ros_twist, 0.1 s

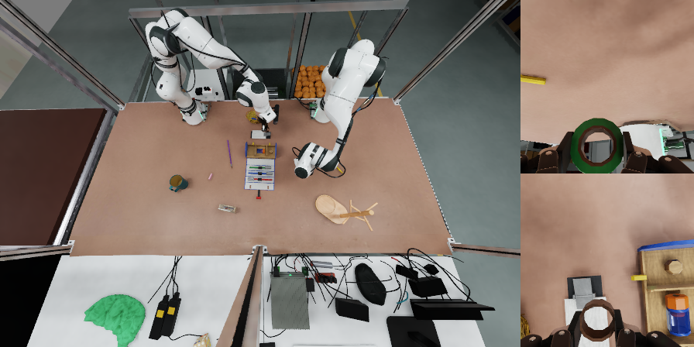R 208 59 137, -5 14 -99, 99 -11 -6, 35. L 371 393 111, -66 47 -58, -58 -81 1, 50. Camera 859 38 1039, -33 -2 -94, 0 100 -2

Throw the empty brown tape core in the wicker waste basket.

right_twist: {linear: {x: -0.088, y: -0.080, z: 0.039}, angular: {x: -0.04, y: 0.00, z: -0.01}}
right_gripper: {position: 0.000}
left_twist: {linear: {x: 0.000, y: 0.000, z: 0.000}, angular: {x: 0.00, y: 0.00, z: 0.00}}
left_gripper: {position: 0.010}
